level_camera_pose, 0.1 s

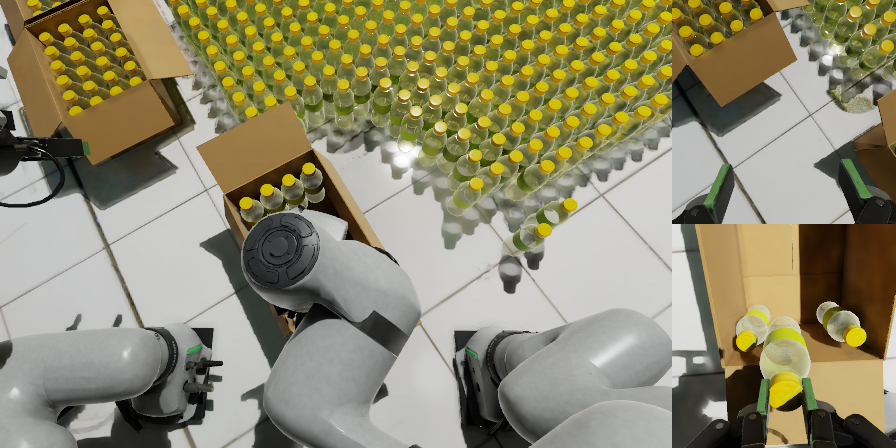R -54 636 63, 1 100 -1, 88 0 48, 30. L -488 527 295, 0 88 48, 100 0 0, 91. Camera 929, -4 96 28, 100 4 0
R486659266501600499588500548030 L378632324500588548600500500091

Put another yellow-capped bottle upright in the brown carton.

R486673265500600500587500549000
